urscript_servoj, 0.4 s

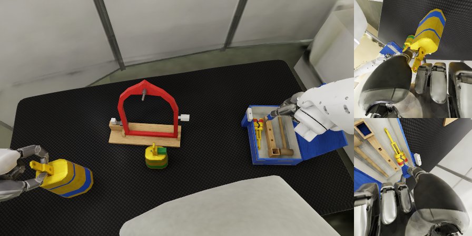R joints 139 -24 -99 103 23 -19 -11, 460 -360 121, 17 40 -90, -27 90 35, 14, tips -41 -85 196, -38 -105 196, -20 -77 99, -1 -80 93, 17 -86 82. L joints 76 -98 12 113 -81 23 8, 389 322 247, 1 -44 -90, 100 6 -2, 14, tips -43 85 194, -41 108 194, -21 76 101, -1 78 95, 16 83 83. Camera 176 45 780, 46 -11 -88, -23 -97 0
servoj([2.4271, -0.4225, -1.7340, 1.7946, 0.4012, -0.3320, -0.1852]) # right
rq_move(217) # right
set_thumb([-0.041, -0.085, 0.196]) # right
set_index([-0.038, -0.105, 0.196]) # right
set_middle([-0.020, -0.077, 0.099]) # right
set_ring([-0.001, -0.080, 0.093]) # right
set_little([0.017, -0.086, 0.082]) # right
servoj([1.3222, -1.7144, 0.2116, 1.9733, -1.4167, 0.3971, 0.1330]) # left
rq_move(216) # left
set_thumb([-0.043, 0.085, 0.194]) # left
set_index([-0.041, 0.108, 0.194]) # left
set_middle([-0.021, 0.076, 0.101]) # left
set_ring([-0.001, 0.078, 0.095]) # left
set_little([0.016, 0.083, 0.083]) # left

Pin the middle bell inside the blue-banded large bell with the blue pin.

servoj([2.4900, -0.6541, -1.7730, 1.7707, 0.2041, 0.0295, 0.1632]) # right
rq_move(255) # right
servoj([1.4188, -1.5293, 0.3221, 2.0839, -1.2746, 0.5601, -0.0726]) # left
rq_move(255) # left
set_thumb([-0.042, 0.085, 0.194]) # left
